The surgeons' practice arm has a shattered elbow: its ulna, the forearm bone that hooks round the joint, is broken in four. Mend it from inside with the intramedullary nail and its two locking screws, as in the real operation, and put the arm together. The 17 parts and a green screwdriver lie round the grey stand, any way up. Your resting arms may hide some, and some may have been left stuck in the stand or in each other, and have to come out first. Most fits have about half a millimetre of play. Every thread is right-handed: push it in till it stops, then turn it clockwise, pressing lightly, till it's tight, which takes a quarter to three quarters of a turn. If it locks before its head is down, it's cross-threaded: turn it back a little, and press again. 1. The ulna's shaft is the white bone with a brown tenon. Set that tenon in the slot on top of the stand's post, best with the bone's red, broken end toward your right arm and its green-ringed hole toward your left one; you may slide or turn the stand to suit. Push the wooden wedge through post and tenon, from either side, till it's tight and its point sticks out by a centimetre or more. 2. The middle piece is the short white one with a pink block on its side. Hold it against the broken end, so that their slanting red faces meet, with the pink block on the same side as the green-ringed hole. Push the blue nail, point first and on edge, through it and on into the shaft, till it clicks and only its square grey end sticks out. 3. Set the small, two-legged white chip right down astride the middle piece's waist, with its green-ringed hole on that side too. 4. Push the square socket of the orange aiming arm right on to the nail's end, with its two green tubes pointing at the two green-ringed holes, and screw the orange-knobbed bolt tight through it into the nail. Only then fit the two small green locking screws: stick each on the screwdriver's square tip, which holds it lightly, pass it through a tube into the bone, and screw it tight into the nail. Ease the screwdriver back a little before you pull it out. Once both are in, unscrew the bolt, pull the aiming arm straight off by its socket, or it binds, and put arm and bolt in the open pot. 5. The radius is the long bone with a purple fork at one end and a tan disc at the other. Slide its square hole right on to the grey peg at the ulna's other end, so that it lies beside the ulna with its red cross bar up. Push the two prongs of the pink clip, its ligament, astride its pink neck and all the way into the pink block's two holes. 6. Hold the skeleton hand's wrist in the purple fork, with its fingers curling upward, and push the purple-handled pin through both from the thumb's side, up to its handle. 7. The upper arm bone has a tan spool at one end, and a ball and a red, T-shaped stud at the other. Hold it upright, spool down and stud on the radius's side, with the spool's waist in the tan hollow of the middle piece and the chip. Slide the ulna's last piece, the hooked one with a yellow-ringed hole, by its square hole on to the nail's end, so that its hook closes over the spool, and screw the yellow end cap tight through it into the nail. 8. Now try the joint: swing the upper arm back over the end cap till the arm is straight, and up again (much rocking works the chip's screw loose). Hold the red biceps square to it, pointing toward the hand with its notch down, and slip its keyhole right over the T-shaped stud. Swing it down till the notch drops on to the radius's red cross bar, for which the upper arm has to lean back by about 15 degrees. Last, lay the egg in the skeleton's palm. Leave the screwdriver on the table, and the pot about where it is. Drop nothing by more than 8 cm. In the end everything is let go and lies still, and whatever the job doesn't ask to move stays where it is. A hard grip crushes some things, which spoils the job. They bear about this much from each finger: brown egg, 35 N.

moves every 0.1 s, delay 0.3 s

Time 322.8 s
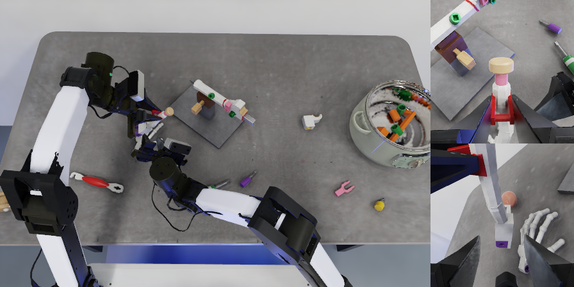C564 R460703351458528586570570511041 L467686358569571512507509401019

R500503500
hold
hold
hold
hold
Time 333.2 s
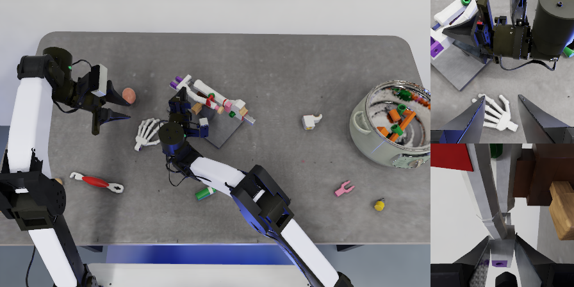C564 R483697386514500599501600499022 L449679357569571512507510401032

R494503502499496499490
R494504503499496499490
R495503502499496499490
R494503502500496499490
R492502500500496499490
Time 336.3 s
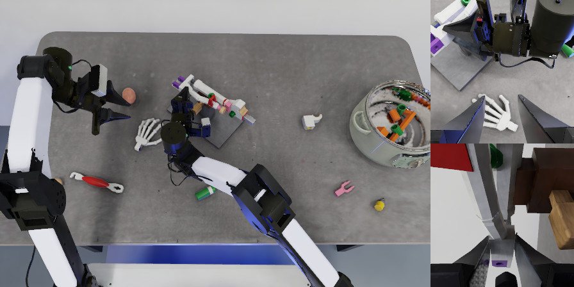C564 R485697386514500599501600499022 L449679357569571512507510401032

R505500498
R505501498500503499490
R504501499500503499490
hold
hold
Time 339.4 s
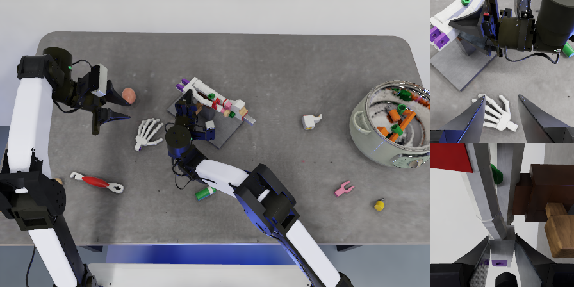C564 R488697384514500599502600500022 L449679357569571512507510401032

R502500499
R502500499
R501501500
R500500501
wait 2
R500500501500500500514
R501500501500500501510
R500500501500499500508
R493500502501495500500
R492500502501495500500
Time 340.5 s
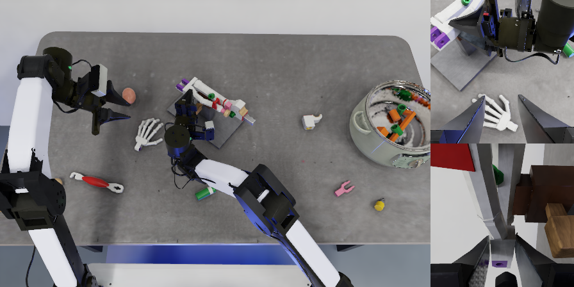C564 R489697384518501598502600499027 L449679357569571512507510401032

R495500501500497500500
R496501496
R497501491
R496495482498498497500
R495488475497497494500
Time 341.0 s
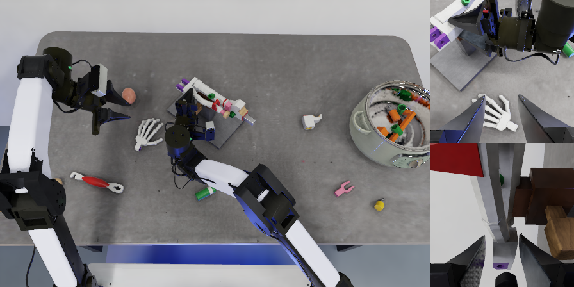C564 R488697384517500599502600499031 L449679357569571512507510401032

R500473471492494484512
R506466470488492475512
R516464466485489468507
R521470461482487464500
R529481456481486463500
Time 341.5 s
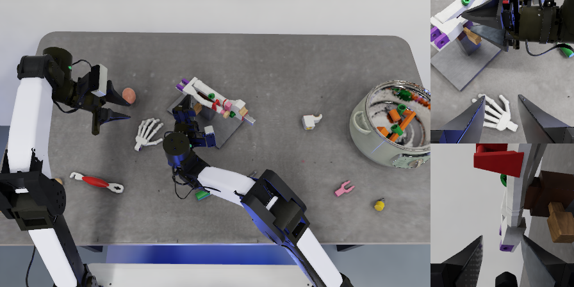C564 R488691374511506599515599492038 L449679357569571512507510401032

R534488453482486464500
R537502460483486465500
R537511467483487465500
R537526485483486464500
R536534498484486463500
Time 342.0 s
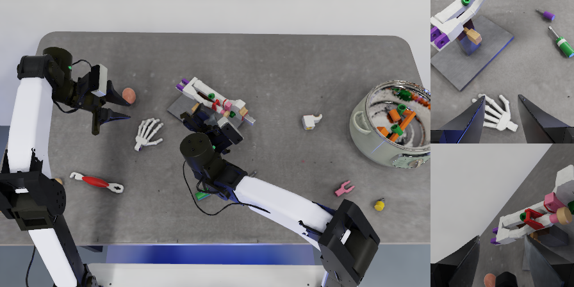C564 R501677355500529596564574478042 L449679357569571512507510401032

R536540506483484463500
R535540507483482463500
R537540505482480465500
R538541502481478467500
R539540497479476469500
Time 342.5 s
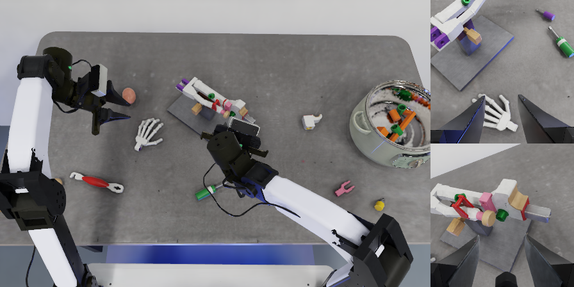C564 R519689351503554584596522482042 L449679357569571512507510401032

R540540494478475471500
R542537490477473474500
R543535488476472476500
R545526488478469478500
R548519489479468479500
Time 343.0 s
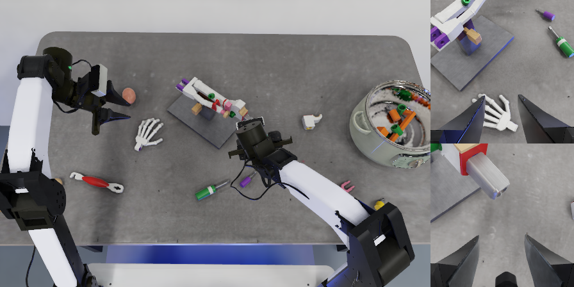C564 R538709351510577563595473518042 L449679357569571512507510401032

R551510490481466481500
R552505490481464482500
R551500488481462485500
R550499486481460487500
R548499481481459491500
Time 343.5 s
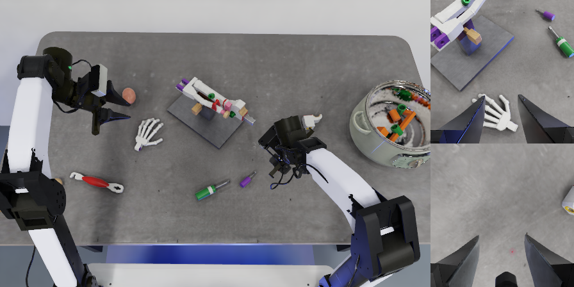C564 R562719346515592537562462568042 L449679357569571512507510401032

R546498478482458493500
R544497474483457497500
R542495472483457500500
R536493470486458504500
R531493469487459506500
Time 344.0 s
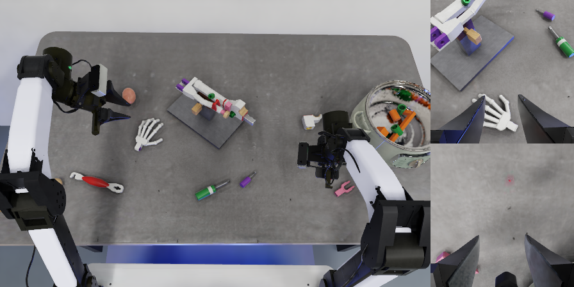C564 R586720338514598517507482598042 L449679357569571512507510401032

R521494475491468506500
R513495482495476506500
R503497491498486504500
R499497496499494503500
R496498499
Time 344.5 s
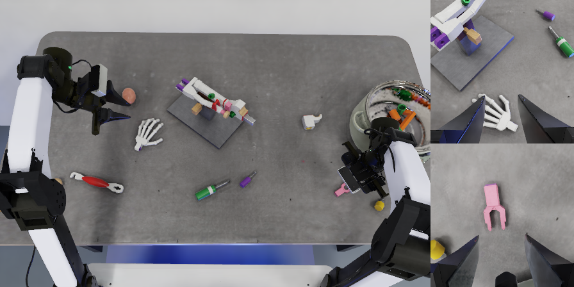C564 R603718325503600503454499589042 L449679357569571512507510401032

R497498499
R498498499
R498498499
R498498500
hold
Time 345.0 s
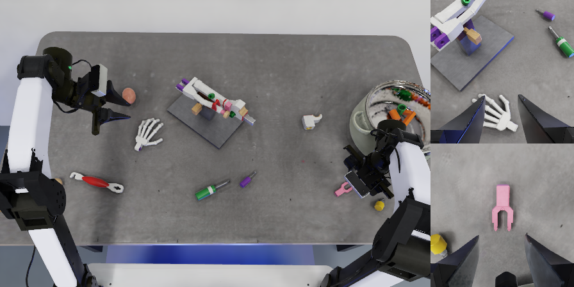C564 R603717323500600501447499585042 L449679357569571512507510401032

hold
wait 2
R500506500
R500511500
R500520500501500499500
R500523501
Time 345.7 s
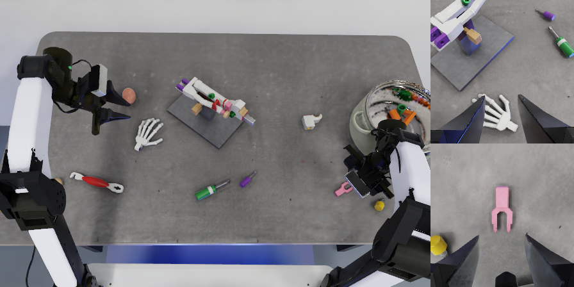C564 R603717323499600501447499585042 L449679357569571512507510401032

R500521502
R501513502
R501511500
R500511500
R500512499
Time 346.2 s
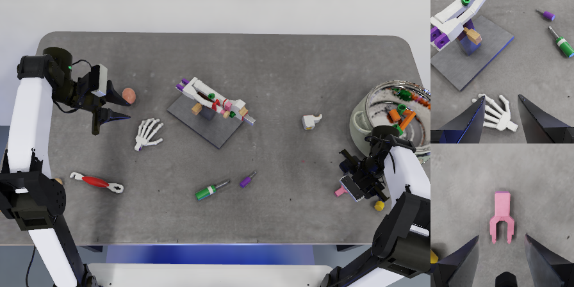C564 R603724324500600502446498584042 L449679357569571512507510401032

R500511500
R501510499
R501507499
R501507499
R500508499
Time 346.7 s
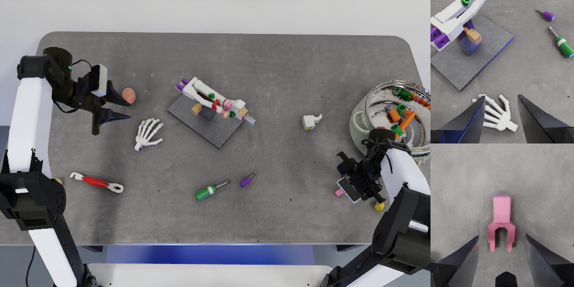C564 R602729324500600502446498584042 L449679357569571512507510401032

R500507499499500499460
R501504499500500499460
R501502499500500499471
R501502499500500499474
R501502499500500499474
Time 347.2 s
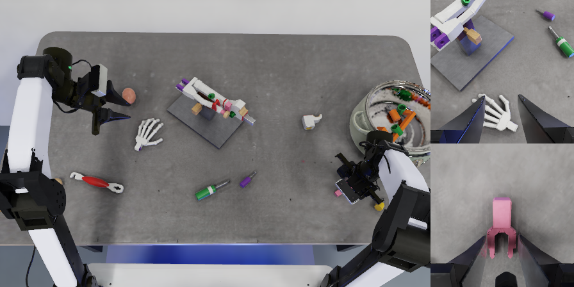C564 R602731324500600502446498584028 L449679357569571512507510401032

R501502499499500499474
R501502499
R501502499
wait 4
R500496500 L509501500499497502500
R500492501 L517503499498495503500
R495485507504500498490 L534503498497488504500
R489478514508499497490 L545503496496482504500
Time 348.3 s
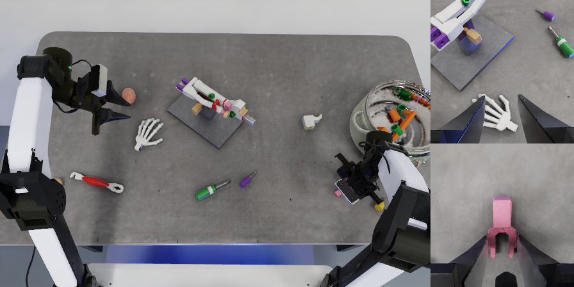C564 R602731324500600502446498584027 L449679357569571512508509401032

R477475528517498496490 L554501493497477501500
R470476537522498496490 L556499492498473497500
R461474542526498497490 L555494488498470491500
R457472542528498499490 L554489484499469486500
R453468538529498502490 L548484480498471480500
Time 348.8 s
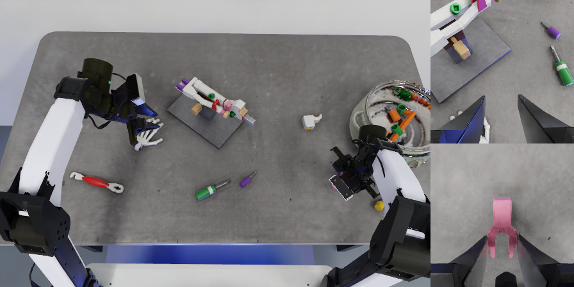C564 R597724330506599514444492582027 L469683351563575519526503404032

R452465535529498504490 L544481478498473476500
R451461529528498507490 L530482483498479479500
R449459524527497509490 L520483489499484483500
R448456517526497512490 L508487499501490490500
R448454512526497514490 L503490503502494495500
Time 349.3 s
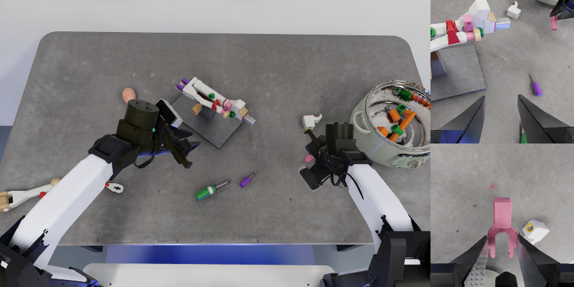C564 R576713346505585553439461569027 L493681337567563539559487421032

R449453507524496516490 L499492505503497498500
R449452504523495518490 L499493504503498499500
R446460502519493522490 L499494504503498499500
R442466501516491525490 L499493504503498499500
R437475499511486528490 L500495503
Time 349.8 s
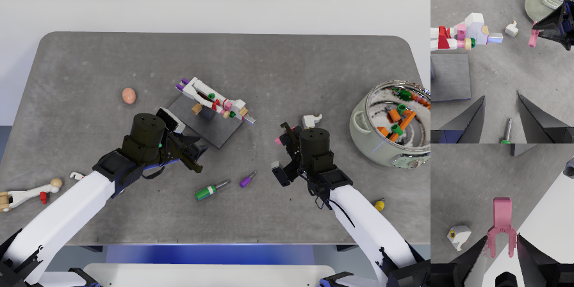C564 R552696351488559580445429544027 L496679335569557545566478428032

R434479498507483529490 L500497502
R437482493504482529490 L500498501
R440482489503482528490
R455483489503485522490
R468484490502489516490
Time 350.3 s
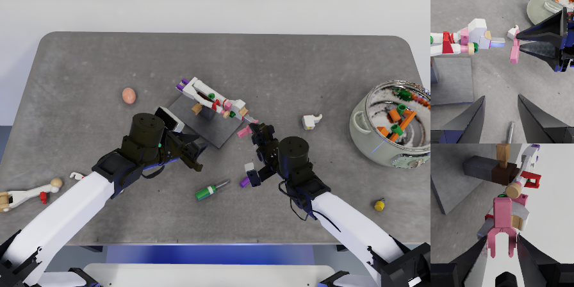C564 R525688350456536582470408524027 L496678336568556547567480428032

R484486494502494509490
R493488497502497505490
R498490499502499503490
R498491499502499503490
R498491499502499503490
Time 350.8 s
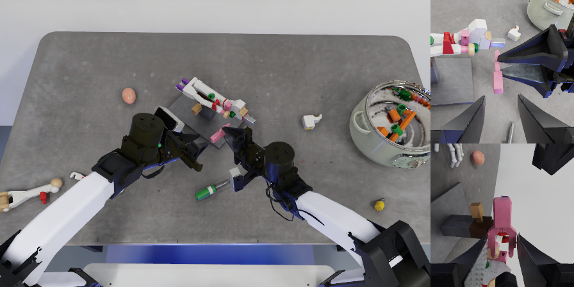C564 R510686347436523573488403520027 L496678336568555548567480428032

R499491499502499502490
R499494499
R499496500
R499498500
hold
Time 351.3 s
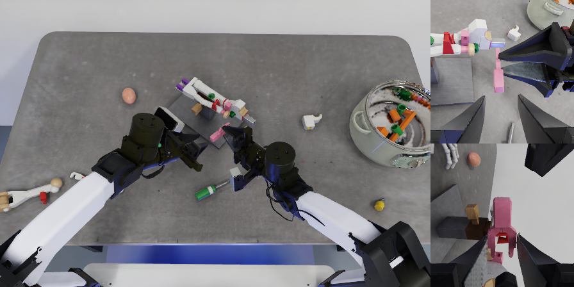C564 R510684346435521573490402519027 L496678336568555548567480428032

hold
L503502502
L506505505
L510509508499499499500
L511511508
L510509507
L507506505
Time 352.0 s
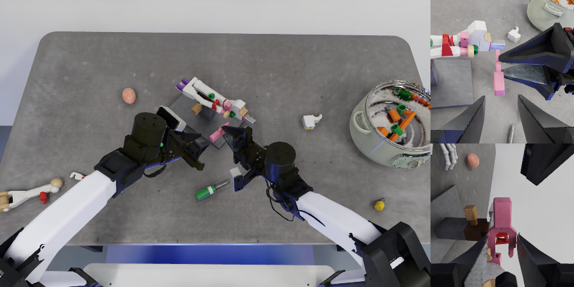C564 R509684346435521573490402519027 L497679337568555548567480428032

L505505505
L505505504
L506506504500500499500
L506506504
L504505503
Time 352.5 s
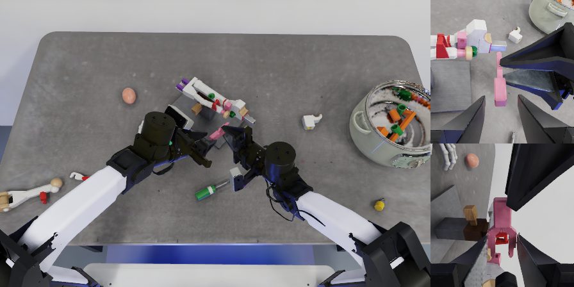C564 R509683346435521573490402519027 L501682340568555548567479429032

L503506502
L504505502
L503504502500500500468
L501503501500500500468
L500502501500500500481
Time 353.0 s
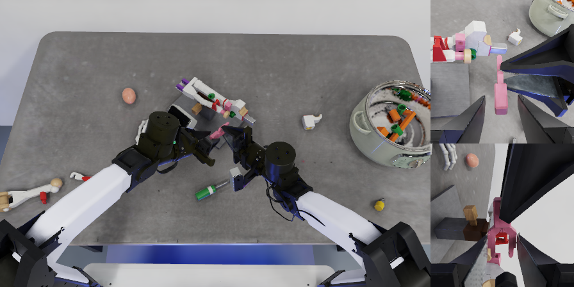C564 R509683346435521573490402519027 L503683341569554548567478429032

L501503500499500500490
L501502499499500500490
L501502499499500500490
L501503499
L501502500
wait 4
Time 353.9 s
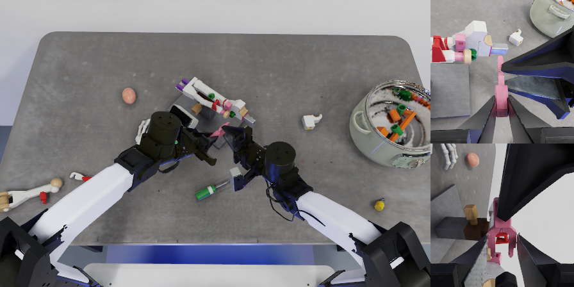C564 R509684346435521573490402519027 L504684342569554549567478429011

R500499500500499501514
R500499500500499501514
R499499499500499501512
R501501501
R502502501
R502502501
R502502501
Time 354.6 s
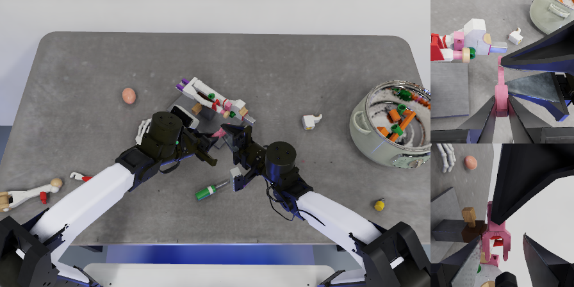C564 R509683346434520572491402518039 L504684341569554548567478429012

R504501498
R507499494
R515496489 L491504504506496503490
R520493485 L483509508511492506490
R528487487 L480515518515489509490
R534482490498500499500 L483517524517488509490
R535485499492502503492 L496516525513491506490
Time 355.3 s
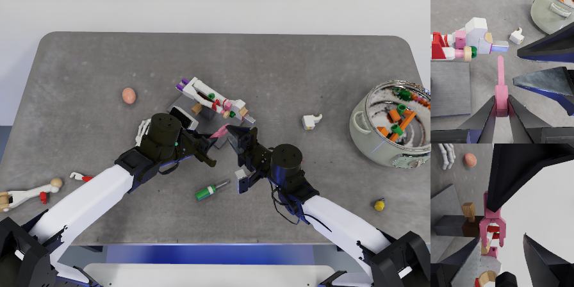C564 R513681344435519573491402518039 L502686342567554551569481430012

R533490505486503506492 L506514523507496503490
R528500514477506513478 L508506513503499501490
R523508519471509518482 L504499506
R520516521467512521475 L501497502
R520517521466514523484
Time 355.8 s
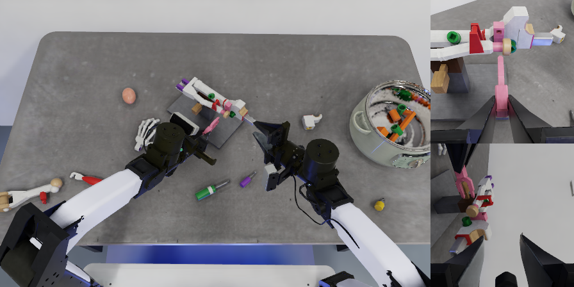C564 R529673344437523575499404528029 L499694350554551567578499438012

R521516520467515524495
R523516519467516524500
R524515518468517524500
R524515517469518524500
R524515515470519524500
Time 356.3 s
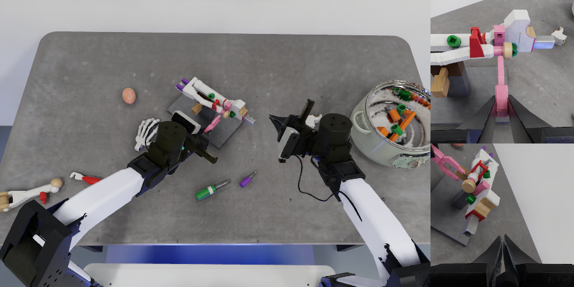C564 R540678355444539573538434565000 L499693351554550568578500438012

R525515513470520525500
R526514512471521525500
R526514511471521525500
R525514511472521524500
R524515510472521524500
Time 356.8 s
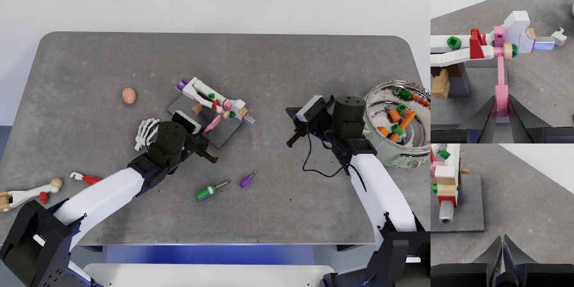C564 R554685363449552568575487565000 L499693351554550568578500438012

R511517513472520522500
R499519516472519520500
R478524520472516516500
R465529522471515512500
R453534519472513509500
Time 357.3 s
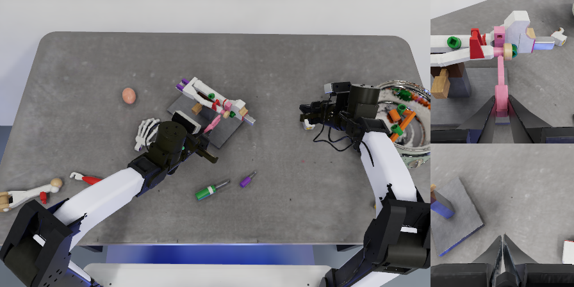C564 R564693370451563561587539530000 L499693351554550568578500438012

R451536515472513506500
R451538510474514504500
R451539505475514502500
R456540501478513500500
R460539498480511499500
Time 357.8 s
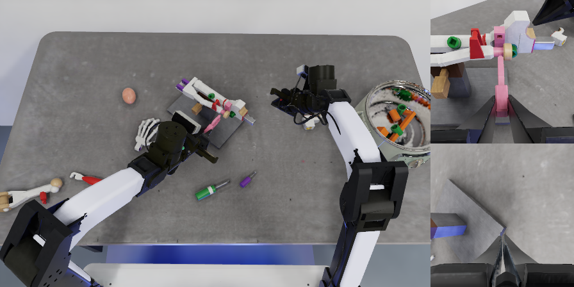C564 R545706380451576541581558489000 L499693351554550568578500438012

R473535498486508498500
R483532498491506498500
R493525500496503498500
R497520502
R499514502
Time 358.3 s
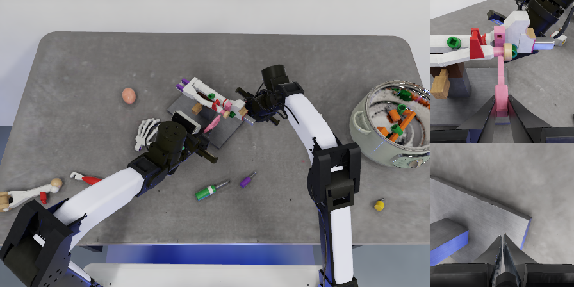C564 R526723380455586524576551460000 L499693351554550568578500438012

R500513501
R500511499
R500510499
R501508499
R501507499
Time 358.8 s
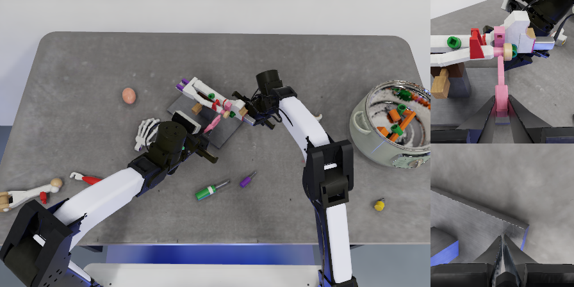C564 R525729381456586524575550457000 L499693351554550568578500438012

R500507498
R500506498
R501506498
R501507498
R501506498
R501506498
R501505498
R501505498
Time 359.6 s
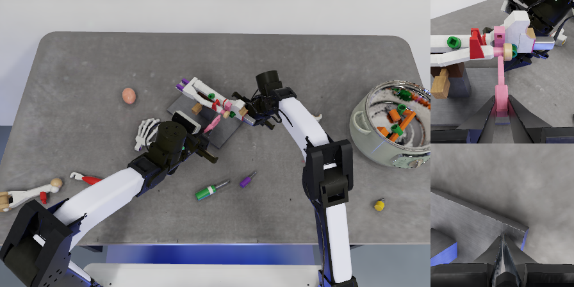C564 R525729381455586524575551457000 L499693351554550568578500438012

R501505498
R501504498
R501504498
R501504498
R501504499
R501504499
R501504498
R501504499
R501504499
R501504498
R501504499
R501504499 L501500501
R501504498 L502500503
R501504499 L504499505501501499490
R501504499 L506498507
R501504498 L504497506
R501504499 L504496506
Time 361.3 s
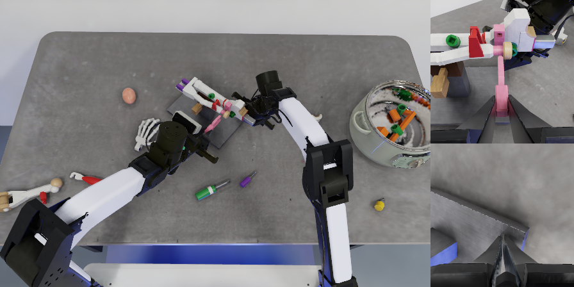C564 R525729381455586525575551458000 L500694352554550568578500438012

R501504499 L505496506
R501504498 L504498505
R501504499 L503498504
R501504499 L504497505
R501504498 L503497504
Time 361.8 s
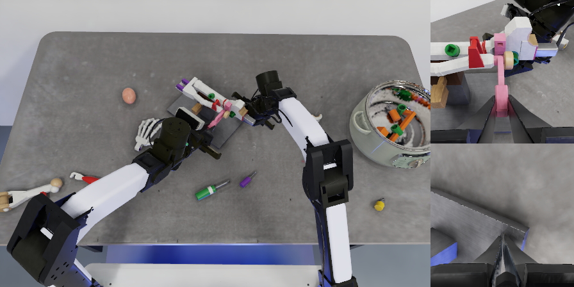C564 R525729381455586525575551458000 L502693354554549568578500438012

R501504498 L502498502
R501504499 L501499501
R501504498
R501504498
R501504499 L501498501
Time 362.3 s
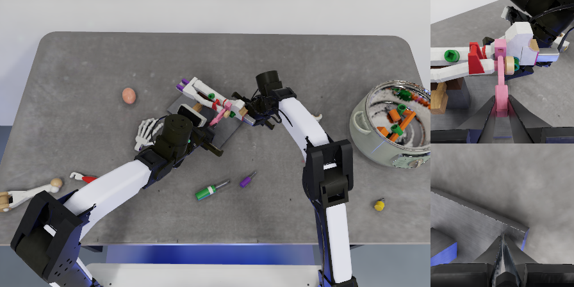C564 R525729381455586525575551458000 L503693356554549568578500438012

R501504498
R501504498
R501504499
R501504498
R501504498
R501504499
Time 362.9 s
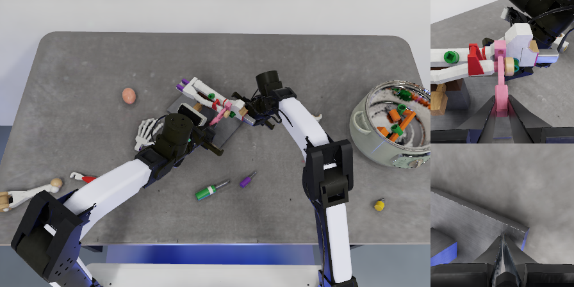C564 R525729381455586525575551458000 L503693356555549568578500437012

R501504499
R501504498
R501504499
R501504499
R501504498 L501500500
R501504499
R501504499
R501504498
R501504499
R501504499
R501504498
R501504498
R501504498
R501504498
R501504499
R501504499
R501504498
R501504499
R501504499
R501504498 L500499501
R501503499
R501504499
R501504498
R501504499
R501504499
R501504498
R501504499
R501504499
R501504498
R501504499
R501504499
R501504498
R501504498
R501504499 L500500500
R501504499 L501500501
R501504498 L502500503
R501504498 L503500504
R501504499 L503500503
R501504498 L502500502
R501504498
R501504499
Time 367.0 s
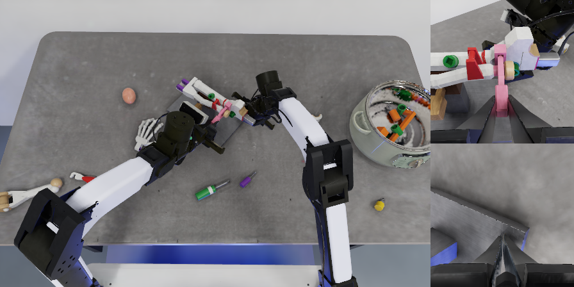C564 R525729381455586525575551458000 L504692357555549568578500437012

R501504499
R501504498
R501504499
R501504499
R501504498
R501504498
R501504499
R501504499
R501504498
R501504499
R501504499
R501504498 L501500501
R501504498 L502500501
R501504499 L503500503
R501504499 L504500504
R501504498 L504500505501500499490
R501504499 L504501505
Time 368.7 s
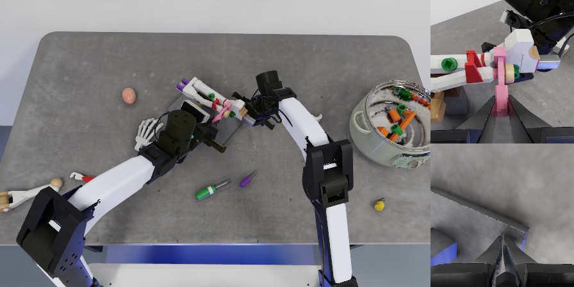C564 R525729381455586525575551458000 L505692358555549568578500437012

R501504499 L503500505
R501504498 L502500504
R501504499 L502500503
R501504498 L502500503
R501503498 L502500503
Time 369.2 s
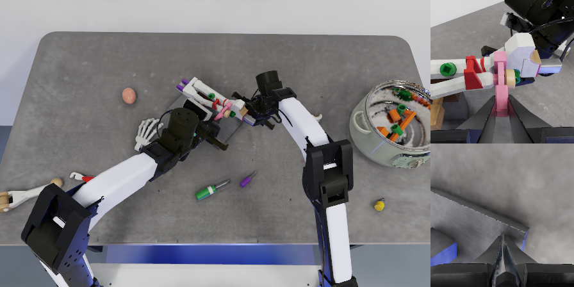C564 R525729382455586525575551458000 L506692360555549568578500437012

R501503498 L502499503
R501503498 L501500503
R501503498 L501500503
R500503498 L502500503
R500503498 L502499503
R501503498 L501500503
R501503498 L501500502
R500503498 L502500502
R501503498 L502499503
R500503498 L502499503
R502498498 L501500501
R503493497 L500500500500499500490
R506483495
R509474493
R507470497 L500501500500500500514
R504468503503500503500 L500501500500500500514
R501473506505500503500 L498498497500500500512
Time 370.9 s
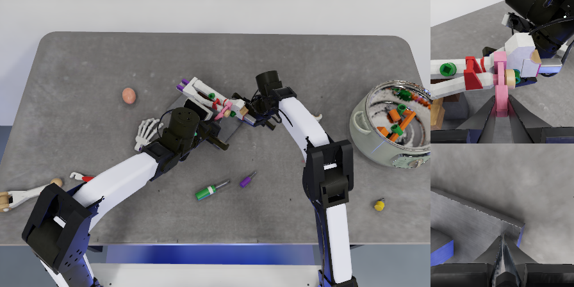C564 R526729379458588522576548457000 L506692360554549568578500438012

R499478506505500503500 L495496494
R498481507504500504500 L489494490499500501500
R498483506504500504500 L484495487499500503500
R498483506504500504500 L479500490498501506518
R498483507504500504500 L476506495497502508518
